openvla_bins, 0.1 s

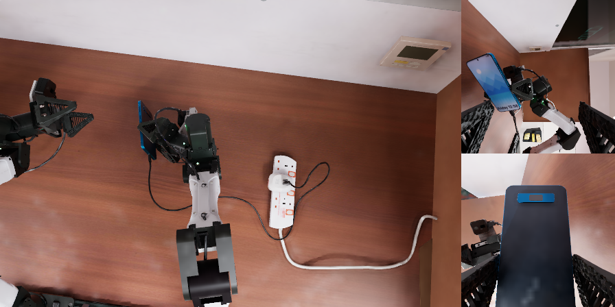R -215 -50 891, -87 -28 40, 24 47 85, 76. L -360 -99 802, 97 -25 4, -1 -17 -99, 88. Camera 963, 0 -25 -97

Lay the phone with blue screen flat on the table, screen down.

134 123 132 133 142 125 101 128 126 125 130 128 127 255
